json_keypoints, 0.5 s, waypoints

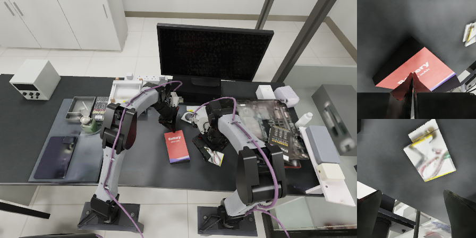R 245 -180 80, 2 11 -99, 62 -78 -7, 87. L 376 -2 54, -12 -53 -84, -37 -76 53, 0. Camera -90 -34 834, 56 1 -83, 3 -100 1
{"right": {"points": [243.2, -192.6, 199.7, 212.4, -138.0, 84.3, 278.4, -221.4, 76.5]}, "left": {"points": [389.9, 61.2, 155.2, 371.9, -10.0, 59.8, 379.4, 5.2, 49.2]}}

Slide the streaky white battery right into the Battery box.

{"right": {"points": [250.0, -234.6, 153.3, 212.6, -200.5, 32.1, 310.7, -242.4, 37.0]}, "left": {"points": [390.1, 61.0, 155.2, 372.1, -10.2, 59.8, 379.6, 5.0, 49.1]}}
